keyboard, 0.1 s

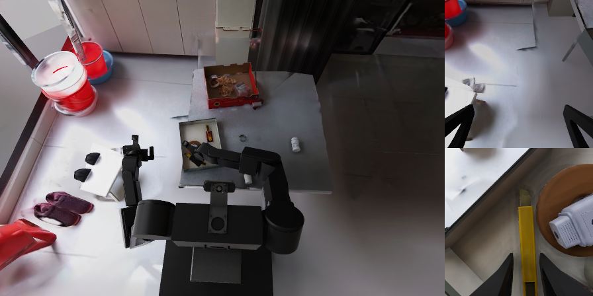R -125 1236 584, -29 94 18, 54 0 84, 28. L -394 1155 609, 0 62 78, 100 3 -2, 99. Camera 1255, 1 88 47, 100 -1 0

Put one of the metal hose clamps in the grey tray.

R> d2 r15 s2
